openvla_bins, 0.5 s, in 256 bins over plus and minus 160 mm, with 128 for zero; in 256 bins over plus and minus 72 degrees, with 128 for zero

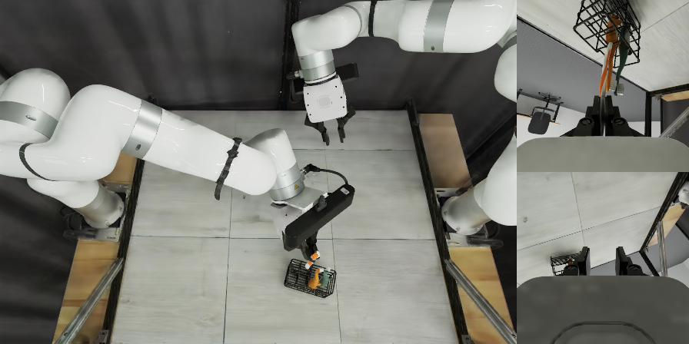R 200 -89 877, 31 86 41, 93 -16 -34, 30. L 120 188 757, 35 87 36, 78 -48 40, 5. Camera 981, 0 -43 -90

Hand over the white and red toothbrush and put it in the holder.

128 128 128 128 128 128 87 129 147 167 127 127 127 0
